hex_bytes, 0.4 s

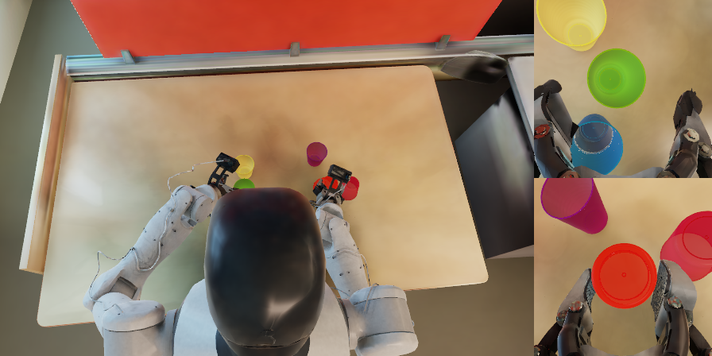R 215 1236 454, 14 61 78, 92 22 -33, 59. L -90 1199 428, 48 75 45, 83 -23 -50, 101. Camera 1323, 0 93 36, 100 0 0

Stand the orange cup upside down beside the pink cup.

7DA82D8205E57BC68797C7BD7FA83E9A3868A5426A
